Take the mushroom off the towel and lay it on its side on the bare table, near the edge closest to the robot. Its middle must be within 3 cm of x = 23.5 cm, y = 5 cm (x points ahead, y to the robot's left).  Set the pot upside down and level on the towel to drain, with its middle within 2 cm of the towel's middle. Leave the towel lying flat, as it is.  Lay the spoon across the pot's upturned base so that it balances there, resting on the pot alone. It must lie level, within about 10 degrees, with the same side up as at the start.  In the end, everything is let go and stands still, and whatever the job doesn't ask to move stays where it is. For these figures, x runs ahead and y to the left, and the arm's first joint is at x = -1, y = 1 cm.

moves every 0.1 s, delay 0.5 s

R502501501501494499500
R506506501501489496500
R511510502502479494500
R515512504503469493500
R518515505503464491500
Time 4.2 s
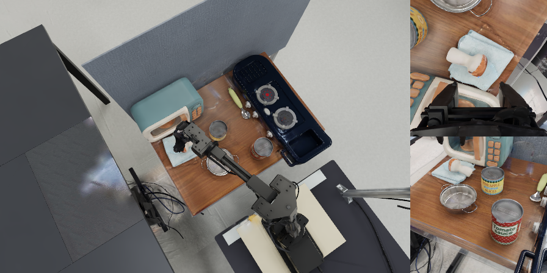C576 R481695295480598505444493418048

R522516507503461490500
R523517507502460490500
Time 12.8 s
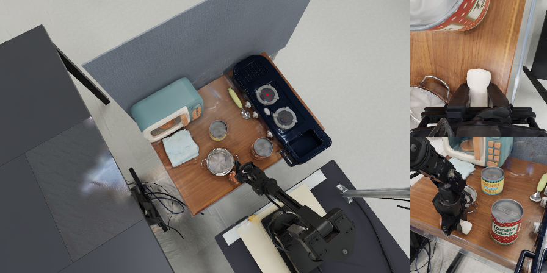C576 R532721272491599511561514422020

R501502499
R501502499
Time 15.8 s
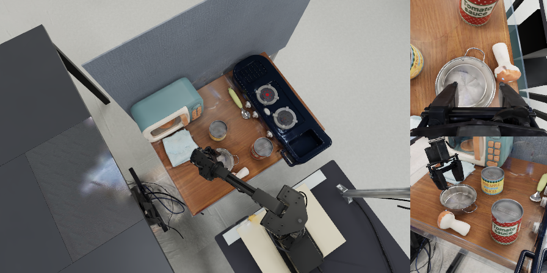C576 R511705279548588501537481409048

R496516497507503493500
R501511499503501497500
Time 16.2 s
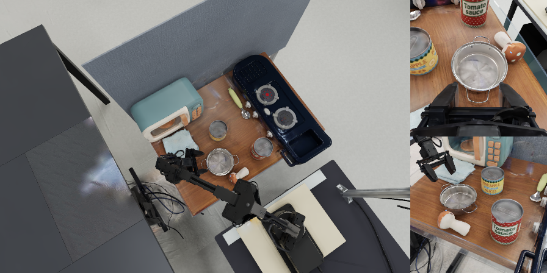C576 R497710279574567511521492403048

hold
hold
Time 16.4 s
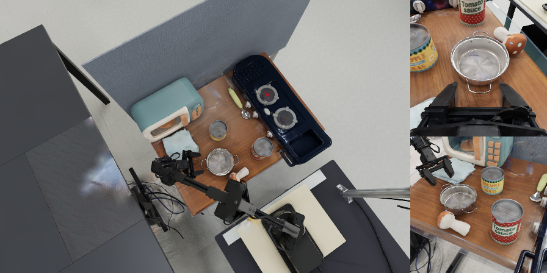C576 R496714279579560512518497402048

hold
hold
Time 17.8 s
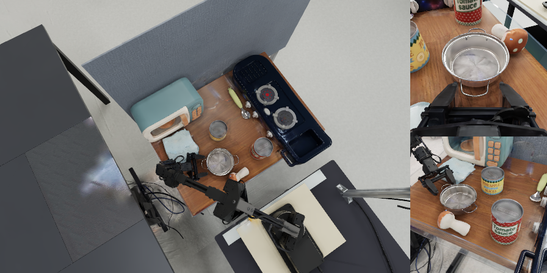C576 R499719278581557513517498401048

R500499501500500501463
hold
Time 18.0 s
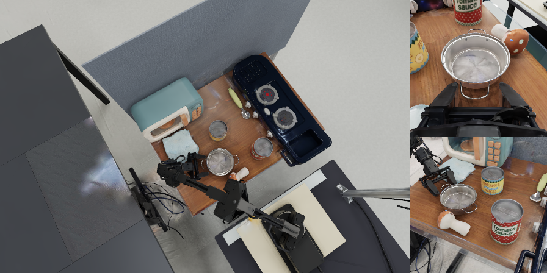C576 R500719278581557512517498401043

hold
hold
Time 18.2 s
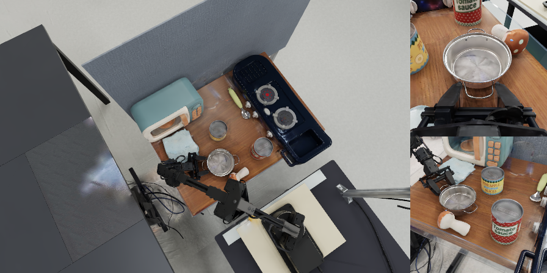C576 R500719278581557512516498401037

hold
hold
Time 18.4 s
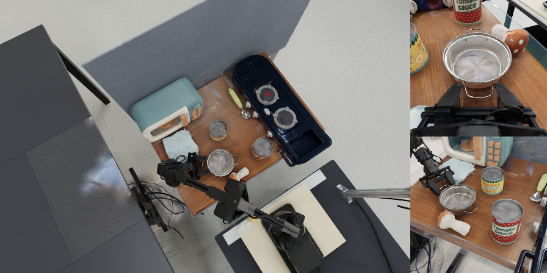C576 R500719278581557513516498401037

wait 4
R499495501
R498490501
R493480500497500507490
R489472499494500514490
R482464497489501527490
R478462496485502537490
R480463498482505544490
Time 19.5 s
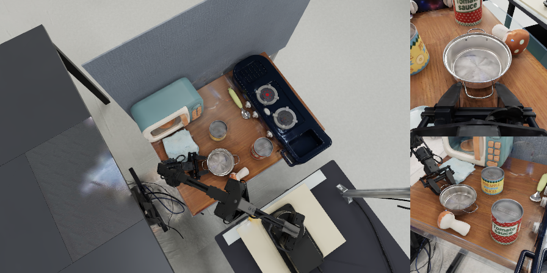C576 R500719278581558513516499401037

R485466501479509546490
R493472506477514544490
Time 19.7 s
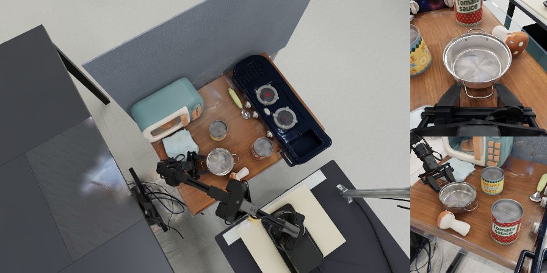C576 R499715278578562511517497401037

R498476510476517543490
R501479514477518543490
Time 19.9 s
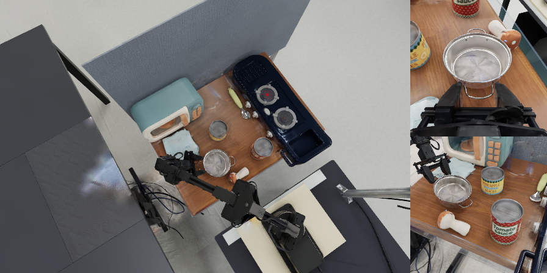C576 R495709276564577503517490402037

R502481516478519543490
R502484517483519543490
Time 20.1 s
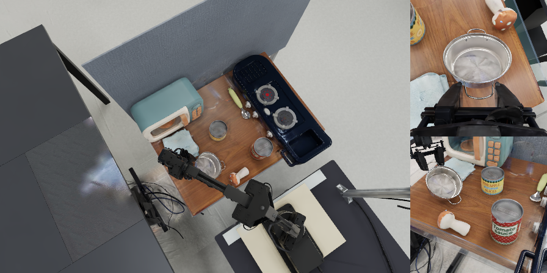C576 R489703274535593488518480404037

R503487518486520544490
R503491517493522543490
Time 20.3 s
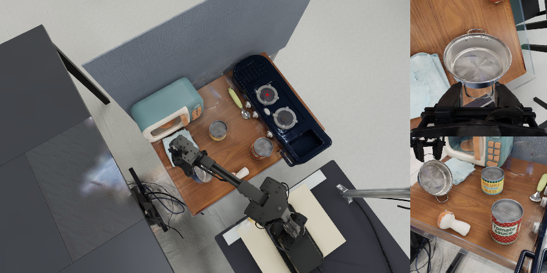C576 R487698274503595468518468407037

R502496517499524541490
R502502516506527534490
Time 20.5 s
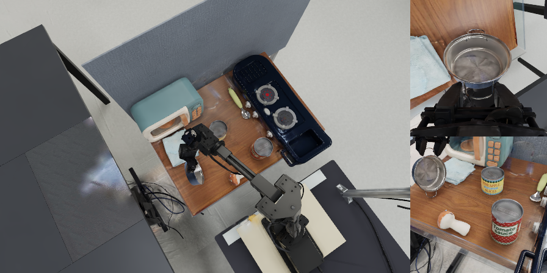C576 R485694275470583453520457412037

R501507516511529528490
R501513513516530519490
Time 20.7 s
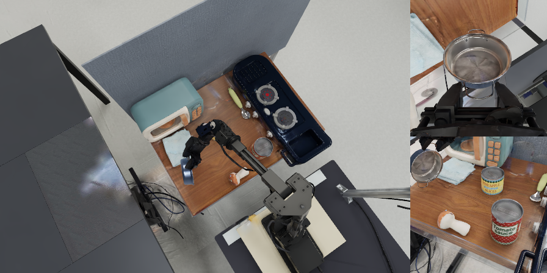C576 R484691278440561449524453415037

R500516511518531513490
R497519506516525506490
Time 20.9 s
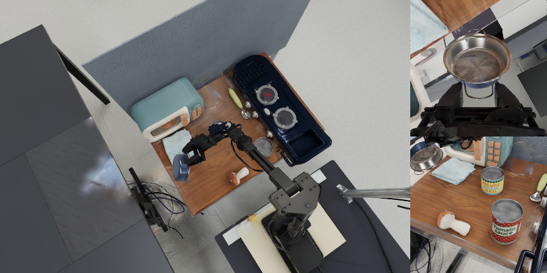C576 R484689281416536459525458413037

R494520500513519501490
R493515497508511500490
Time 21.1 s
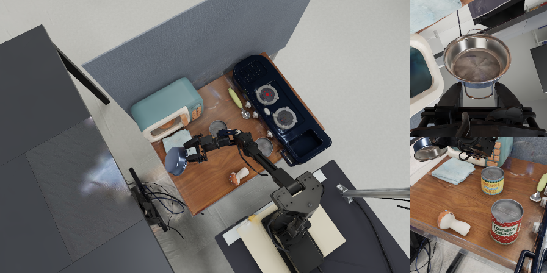C576 R484688285403515480515469406037

R493512495504504500490
R495505495503500500490
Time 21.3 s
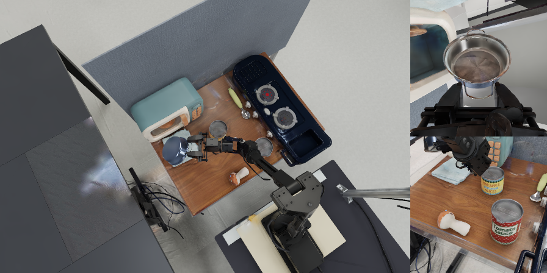C576 R486689291400502507493484402037

R497502496
R497500497
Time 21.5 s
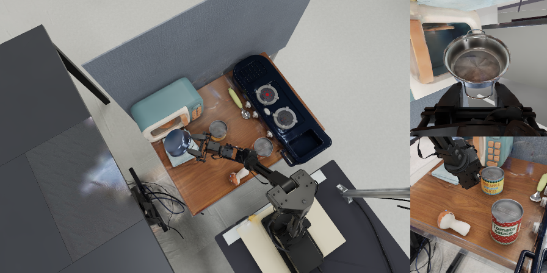C576 R486693293404498527473495404037

R498499498
R498499498
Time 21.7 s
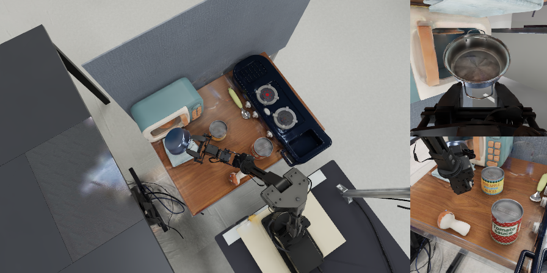C576 R485696293406498534466499406037

R498499498
R498500498
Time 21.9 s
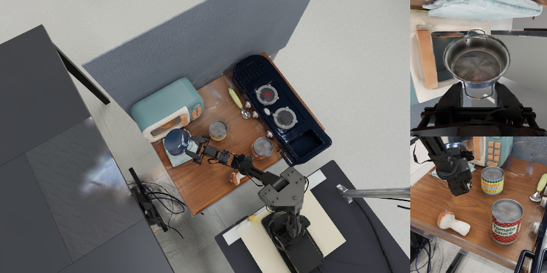C576 R485698293406498534466500406037

R498500498
R498499498
R498498499
R498498499
R498499498
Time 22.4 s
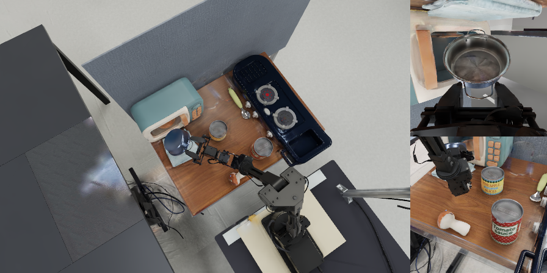C576 R485698293406498534466500406037

R498499498
R499502498501500501506
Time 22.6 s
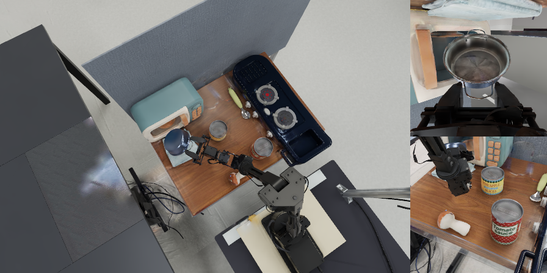C576 R485697293406498534466500406037

R501504498
R503510497500499498500
R505514497499499497500
R507518497498500494500
R508522496497500491500
R509525496495500487500
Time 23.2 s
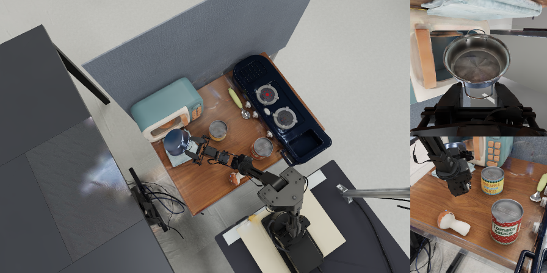C576 R485697293406497534466501406037

R510530496494500483500
R508528497494500484500
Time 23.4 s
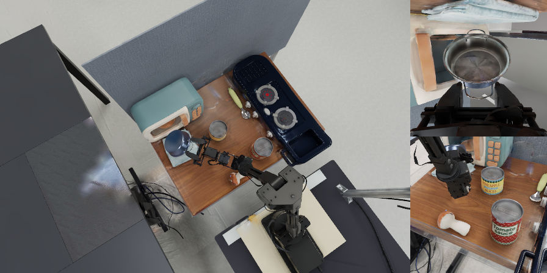C576 R485700292406499533467501406037

R506524497494500485500
R503519497495500489500
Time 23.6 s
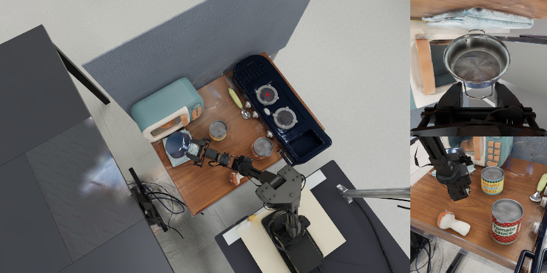C576 R486701291406500533467501406037

R502512498497499493500
R501508498498499496514
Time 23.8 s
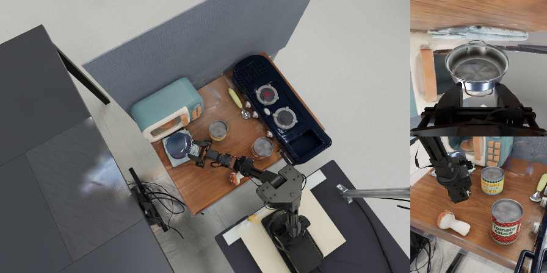C576 R487706291406510533467501406037

R501505499499500498512
R500503499499500499508
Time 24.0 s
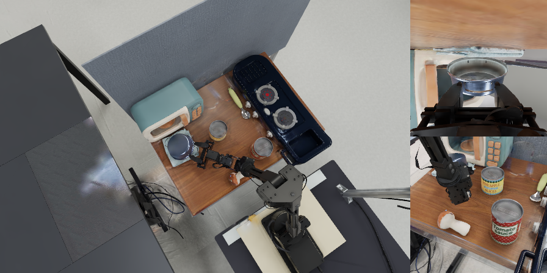C576 R488711290408521532467502406037

R500503499
R500503499
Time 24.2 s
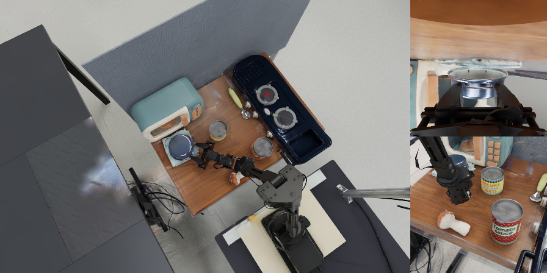C576 R489713290409528532467502406036

R500502499
R500502499
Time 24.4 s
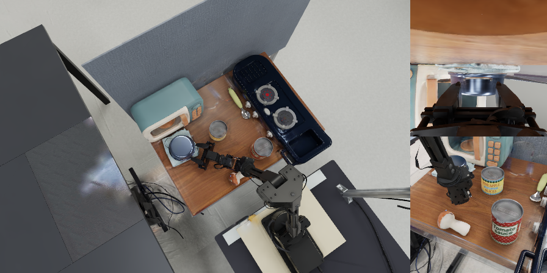C576 R489715290410530531468502405043

R500503499
R500503499
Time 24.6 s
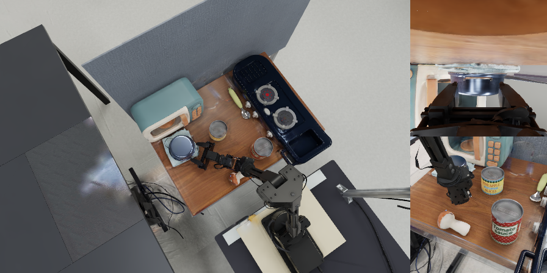C576 R489715290410530531468502405048

R500502499
R500502499
R500503499
R499503499
R500502499
R500502500
R500503500
R500503499
R500497499
R501492499
R502482497498498499500
R503472496498495499500
R505466499498492498500
R507465503496490497500
R514468518494491495500
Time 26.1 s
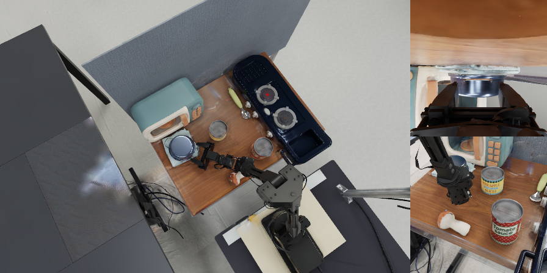C576 R490715290410531531468502405048

R520471533493494493500
R530480547490499488495
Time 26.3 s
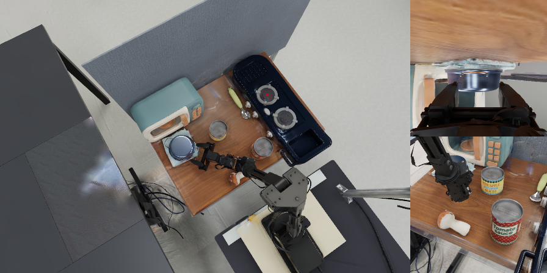C576 R490712288410533527471499404048

R536485555488501484495
R542493558488506477493
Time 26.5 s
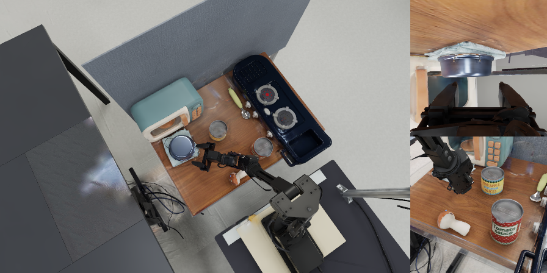C576 R491706286409537517479495402048

R546503558487511472493
R545512554487517468493
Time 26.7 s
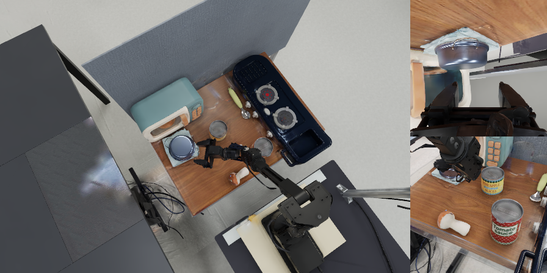C576 R493701288410543507487489401048

R545519552487521464500
R543526546489526462500
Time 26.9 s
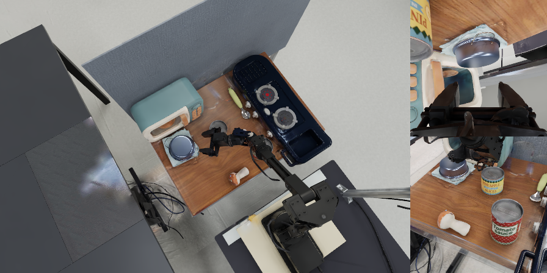C576 R497698294413550503488485402046

R540531543492529462500
R529531533495527467500
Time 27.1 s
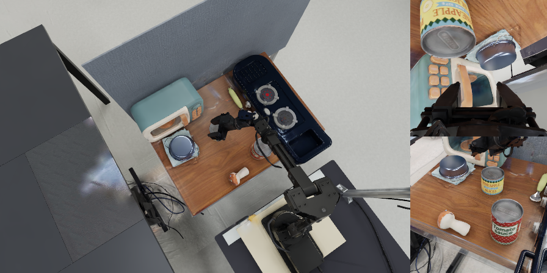C576 R506695308426567501479478405040

R520530526499524472500
R510524515500517481500
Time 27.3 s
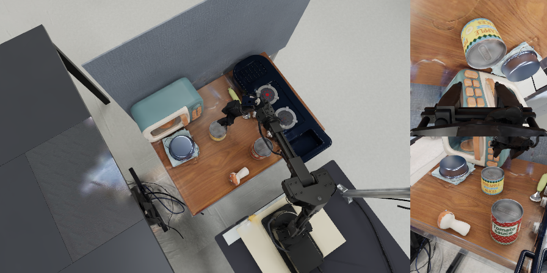C576 R515697319445583503460477411036

R500518507500510489500
R497510502500504495500
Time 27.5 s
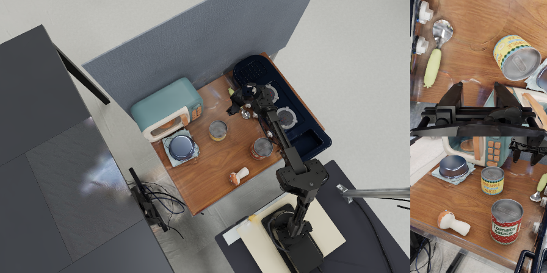C576 R525701329471595506437486423035

R497504500
R498502500
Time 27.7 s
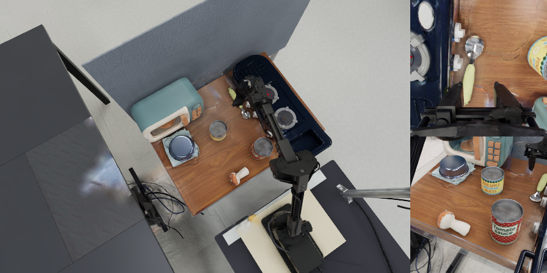C576 R531704335489599508423497436035

R498501500
hold
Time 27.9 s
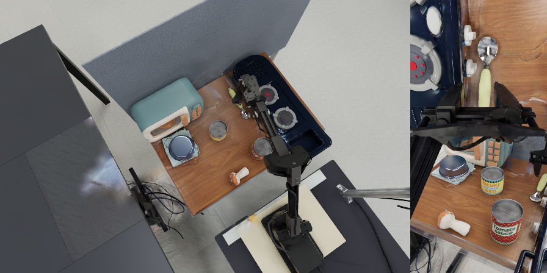C576 R535710339507599509415510449035

R498502500
R499502500
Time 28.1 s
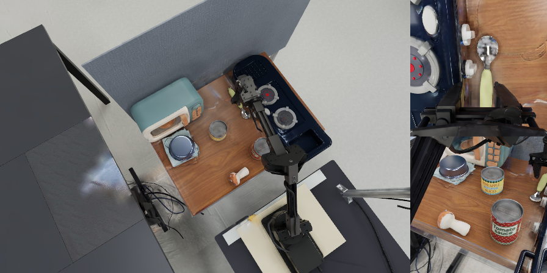C576 R535711339510599508414512451035

hold
hold
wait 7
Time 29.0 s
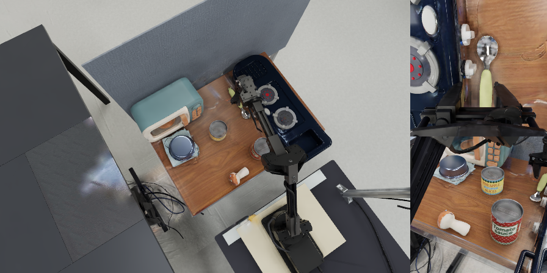C576 R534711339510599508414513451035

R496502503
R493506505
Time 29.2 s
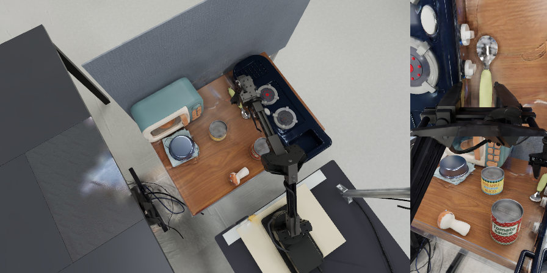C576 R534712339510599508414513451035

R490515508499500499500
R488523509499500498500
R491527506
R493527502
R496518501
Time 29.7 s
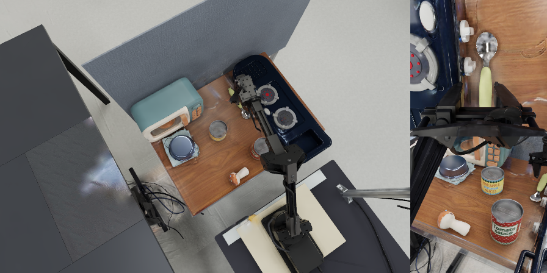C576 R533712340510599509414513451035

R499511501
R500505501500500500494
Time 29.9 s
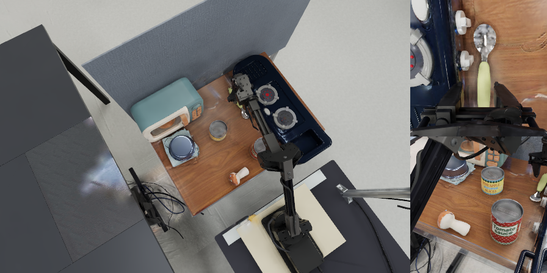C576 R531714342510599510414514451035

R500501501501500500494
R501500501501500500488
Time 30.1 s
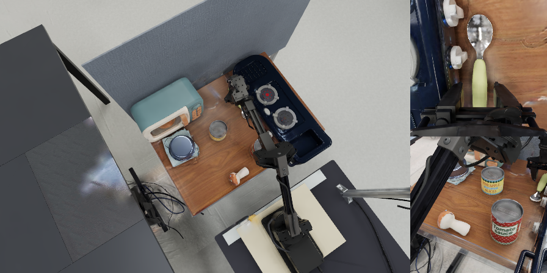C576 R530719343511599508414514451035

R500500501501500500488
R500500501501500500488
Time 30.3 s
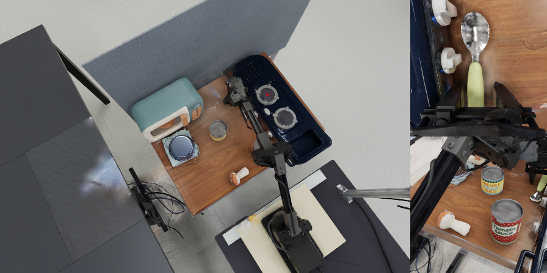C576 R529722343512599507414514451035

R500500501500500500489
R500499501500500500494
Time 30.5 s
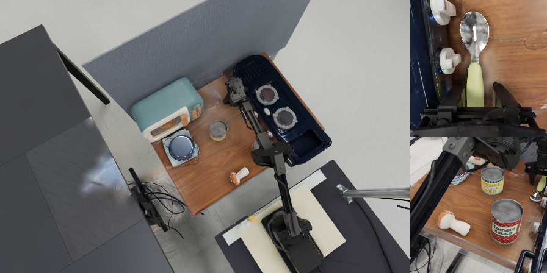C576 R529723343512599507414514451031

R500501500500500500494
R500501500501500500494
